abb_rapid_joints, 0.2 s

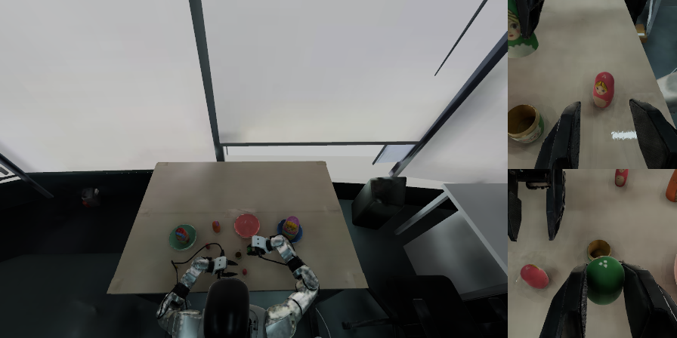R joints -51 -49 42 9 34 15 63, 295 -46 87, 0 83 -56, 100 -1 -1, 26. L joints -20 42 -23 -10 -20 15 -62, 220 16 59, 0 -93 -38, -100 -1 1, 37. Camera -46 -45 1077, 65 -2 -76, -1 -100 2
T_ROB_R: MoveAbsJ [-51.2,-49.1,42.2,9.4,33.9,15.3,63.2], vmax, fine, tool0;
T_ROB_R: g_MoveTo 25.6;
T_ROB_L: MoveAbsJ [-20.0,41.8,-22.5,-9.9,-19.7,14.7,-62.2], vmax, fine, tool0;
T_ROB_L: g_MoveTo 36.8;

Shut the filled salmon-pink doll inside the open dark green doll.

T_ROB_R: g_MoveTo 14.6;
T_ROB_L: MoveAbsJ [-19.8,41.8,-22.5,-9.7,-19.5,14.5,-62.2], vmax, fine, tool0;
T_ROB_L: g_MoveTo 36.0;
